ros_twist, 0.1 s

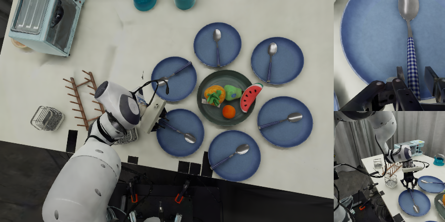R 481 -60 44, -27 -46 -84, -86 51 0, 33. Camera 421 -205 926, 13 15 -98, -2 -99 -15

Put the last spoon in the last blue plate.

twist: {linear: {x: 0.011, y: 0.021, z: 0.092}, angular: {x: 0.00, y: 0.00, z: 0.00}}
gripper: {position: 0.032}
